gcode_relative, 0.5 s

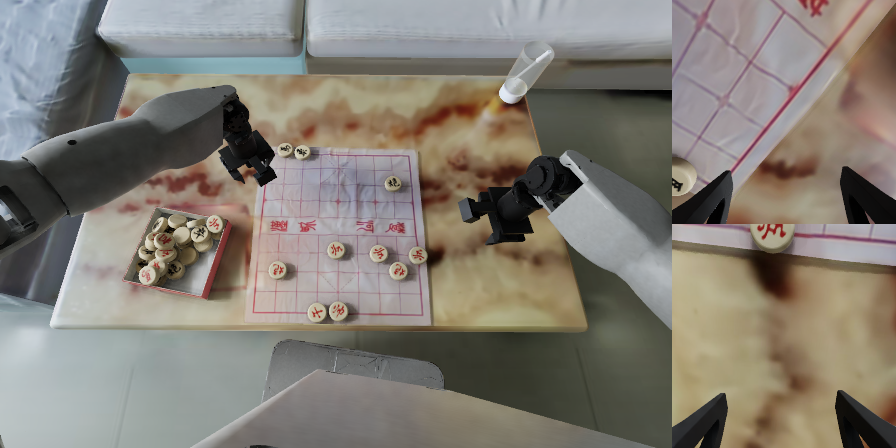R 468 -225 139, -8 13 -99, 97 23 -4, 67. L 552 331 100, -6 -3 -100, -71 71 2, 66. Base. Head 8 68. Camera 154 66 822, 37 5 -93, 15 -99 0

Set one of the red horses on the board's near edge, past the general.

T1 G91 G1 X0.0 Y0.0 Z0.0 A0.0 B0.0 C0.0 S68.0
T2 G91 G1 X-52.3 Y42.8 Z1.6 A0.3 B-1.4 C-4.8 S67.3
